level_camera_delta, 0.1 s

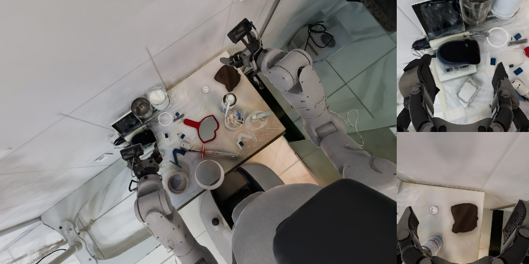R 120 741 383, -55 60 58, 72 0 69, 121. L -205 848 33, -28 61 74, 94 1 35, 79. Camera 995, 0 99 11, 100 0 0

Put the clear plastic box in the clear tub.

L509506512490517505458
